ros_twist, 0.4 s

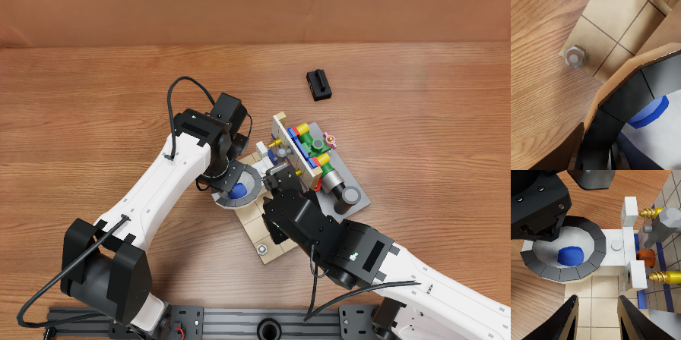R 229 -5 200, 61 35 -71, 49 -87 -1, 32. L 285 110 136, 1 -2 -100, -46 -89 1, 19. Camera 25 33 888, 36 0 -93, 0 -100 0

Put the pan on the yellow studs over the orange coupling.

right_twist: {linear: {x: 0.000, y: 0.000, z: 0.000}, angular: {x: 0.00, y: 0.00, z: 0.00}}
right_gripper: {position: 0.033}
left_twist: {linear: {x: 0.006, y: -0.012, z: -0.002}, angular: {x: 0.00, y: 0.00, z: 0.00}}
left_gripper: {position: 0.000}
